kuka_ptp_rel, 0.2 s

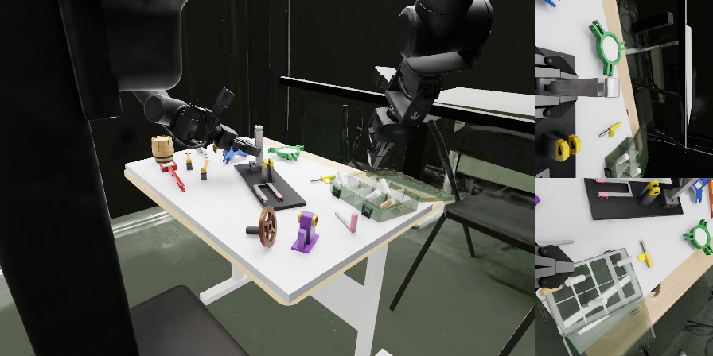R joints 74 -116 -31 -105 -68 15 16, 364 -296 138, 14 40 -91, 85 -52 -10, 0. L joints 159 133 88 -101 43 -17 47, 308 79 76, 81 -34 -48, -38 -93 1, 20. Camera -279 -695 402, 59 71 -40, 77 -64 0

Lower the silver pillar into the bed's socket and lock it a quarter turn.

L: PTP_REL {A1 -2.73, A2 -3.23, A3 -1.24, A4 0.13, A5 -0.36, A6 0.39, A7 -9.18}
L: GRIP(0.0)
